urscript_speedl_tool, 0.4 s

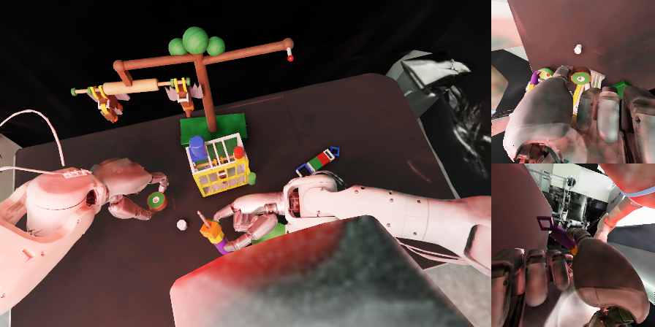R -48 657 76, -62 17 -77, 60 -52 -60, 22, tips -42 -82 196, -40 -112 197, -23 -78 100, -3 -80 92, 15 -86 82. L -204 659 168, 16 97 -16, 25 11 96, 40, tips -46 77 196, -45 127 198, -19 78 98, 0 79 93, 19 85 82. Camera 806, 0 93 36, 100 0 0

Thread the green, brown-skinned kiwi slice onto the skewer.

speedl(in_tool([0.000, 0.000, 0.000, 0.00, 0.00, 0.00]), a=5) # right
rq_move(255) # right
set_thumb([0.000, 0.000, 0.000]) # right
set_index([0.000, 0.000, 0.000]) # right
set_middle([0.000, 0.000, 0.000]) # right
set_ring([0.000, 0.000, 0.000]) # right
set_little([0.000, 0.000, 0.000]) # right
speedl(in_tool([-0.183, -0.024, -0.187, 0.29, -0.39, 0.08]), a=5) # left
rq_move(255) # left
set_thumb([0.000, 0.000, 0.000]) # left
set_index([0.000, 0.000, 0.000]) # left
set_middle([0.000, 0.000, 0.000]) # left
set_ring([0.000, 0.000, 0.000]) # left
set_little([0.000, 0.000, 0.000]) # left
